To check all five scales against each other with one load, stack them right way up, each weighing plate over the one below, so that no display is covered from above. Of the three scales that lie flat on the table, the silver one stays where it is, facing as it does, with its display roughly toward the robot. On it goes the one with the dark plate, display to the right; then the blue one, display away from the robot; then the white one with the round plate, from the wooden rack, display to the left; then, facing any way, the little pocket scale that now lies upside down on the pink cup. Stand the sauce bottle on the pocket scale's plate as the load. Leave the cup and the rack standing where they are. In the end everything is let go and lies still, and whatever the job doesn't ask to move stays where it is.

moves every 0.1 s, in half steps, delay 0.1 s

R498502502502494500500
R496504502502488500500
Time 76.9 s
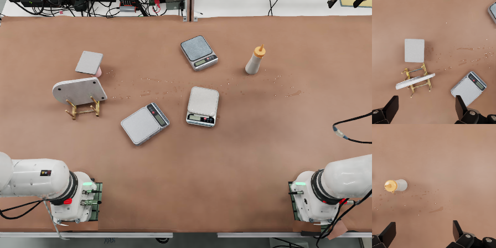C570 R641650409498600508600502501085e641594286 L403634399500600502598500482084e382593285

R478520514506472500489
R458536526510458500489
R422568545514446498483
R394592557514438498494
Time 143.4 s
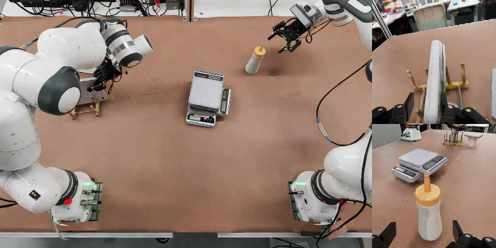C570 R609724429424553463457500590084e669654340 L388727378416546471480525595038e411616317

L486492514508506506500
L486492514508506506500
L486492514508506506500
L490494512506506504500
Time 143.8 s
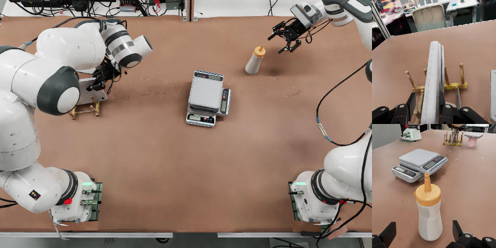C570 R609724429424553463457501590084e669654339 L387727379416546473481523596037e410616317

L494496508
L498498504
hold
L502498500500500502494
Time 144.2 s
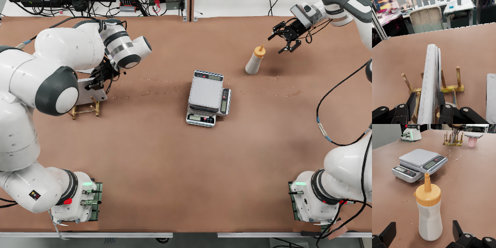C570 R609724429424553463457501590084e669654339 L386727380415546475483521596037e410615316

L502500500500500502494
L502500500500500502495
hold
hold
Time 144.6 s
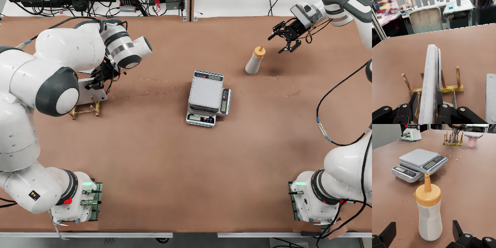C570 R609724429424553463457501590084e669654339 L387726380415546475483521596032e410615316

hold
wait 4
L500502500498500500468
L500502500498500500468
L500500500498500500469
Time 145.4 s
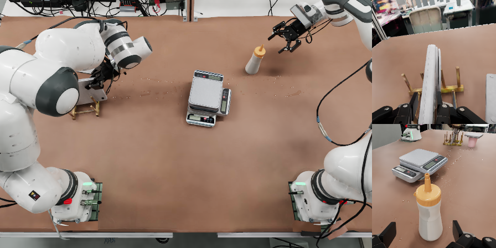C570 R609724429424553463457501590084e669654339 L387726380415546475483520596026e410615316

L500502500498500500478
L500502500498500500478
L500502500498500500478
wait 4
L500496502
L500492502
L500474504
L500458504
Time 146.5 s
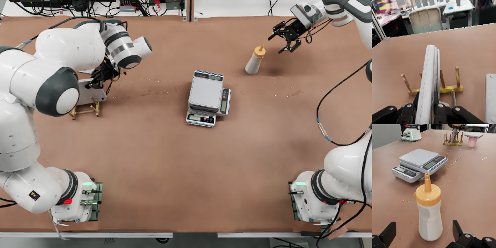C570 R609724429424553463457501590084e669654339 L387726380414545475483521596021e410615316

L498434506
L498412508
L498396510
L498386510
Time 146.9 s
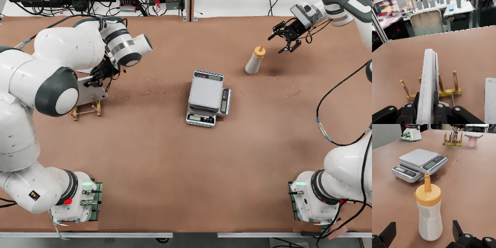C570 R609724429424553463457501590084e669654339 L387721381414544474482522596021e410614315

L496382510
L494382508
L494408504
L494436502
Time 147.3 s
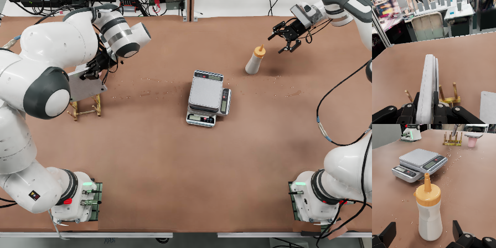C570 R609724429424553463457501590084e669654339 L387708382415545474482522596021e407611312

L494458500
L494470500
L492472500
L492472500
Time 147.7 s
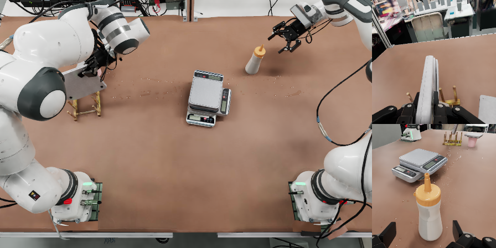C570 R609724429424553463457501590084e669654339 L387706382415545474482522596021e406609310

L494474500
L498478498
L500484498
L500492496
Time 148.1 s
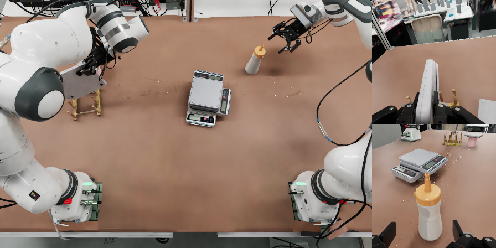C570 R609724429424553463457501590084e669654339 L386703383415545474483521596021e406608309

hold
L498504496
L498506498
L500506500
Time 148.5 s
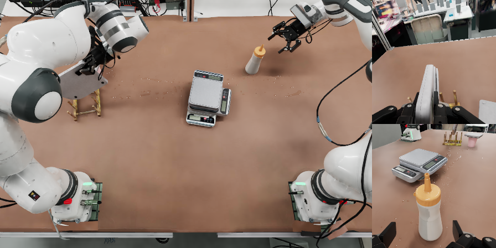C570 R609724429424553463457501590084e669654339 L386702382414545475483522596021e405608309

L500504504
L502504504
L502502504
L502504504
L502504504
L502504504
L502502504
L502502504
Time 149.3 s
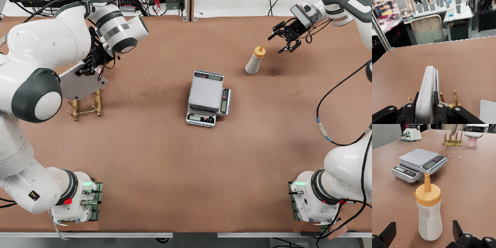C570 R609724429424553463457500590084e669654339 L386703382414545475483522596021e405608309

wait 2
L500494502
L500488504
L500468506
L500450508
L500424506498500498490
L500400504496500494490
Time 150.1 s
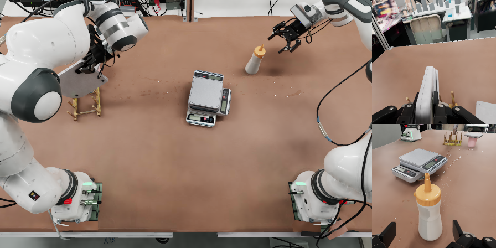C570 R609724429424553463457500590084e669654339 L386700384414546476483520597021e405607308

L512398500488506478490
L526404498484510464490
L542422492482516452490
L556442484480518444490
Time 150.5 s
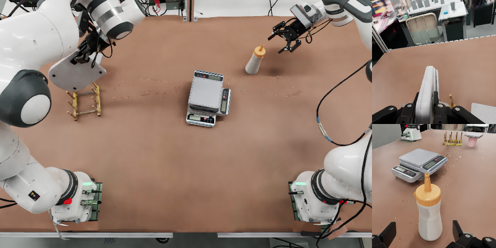C570 R609724429424553463457500590084e669654339 L388687386418552478490524596021e401603303

L568462484482522440490
L576476487484526440490
L580486491488530440490
L582492491490532440490
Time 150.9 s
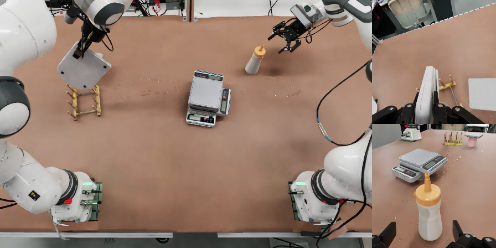C570 R609724429424553463457500590084e669654339 L398679386433573483512532594021e394598295

L584494489492534440490
L584494487494534442490
L586494485498536442490
L588494485500538444490
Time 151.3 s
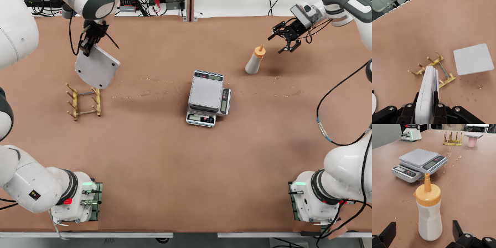C570 R609724429424553463457500590084e669654339 L410678387452588491537529588021e390595289

L590494485504540444490
L590494483506540446490
L592494485506540446490
L592494485508540446490
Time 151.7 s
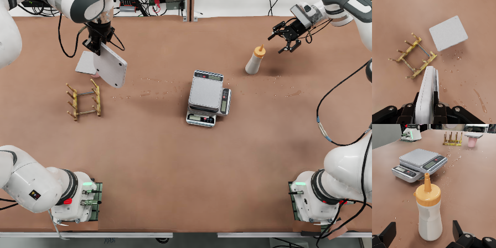C570 R609724429424553463457500590084e669654339 L422678387474597501560515578021e385593282

L594494487508540446490
L592496489510540446490
L592496489510538446490
L592498491512538446490
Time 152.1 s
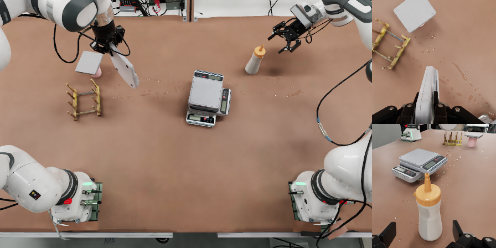C570 R609724429424553463457500590084e669654339 L435679387499600508578496563021e381592277

L592498493512536446490
L594498495512536446490
L598500495512536446490
L600500495512534446490
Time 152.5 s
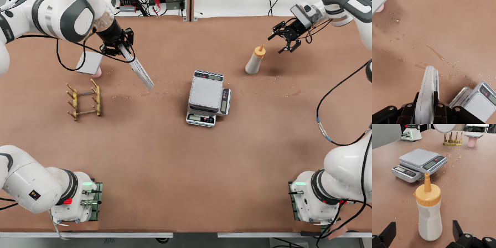C570 R609724429424553463457500590084e669654339 L448681387525596510586473544021e379592275

L600504499512532444490
L602506503510532444490
L600514509508530444490
L602520517508528444490
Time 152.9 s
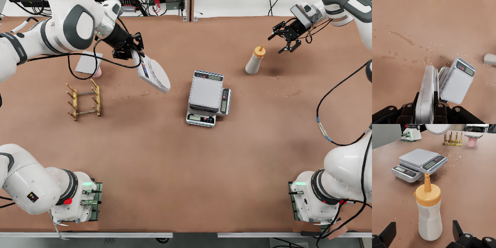C570 R609724429424553463457500590084e669654339 L462683384552585506582449525021e380592278

L604528525506526444490
L604534529502524446490
L604536531500524444490
L606534535496524442490
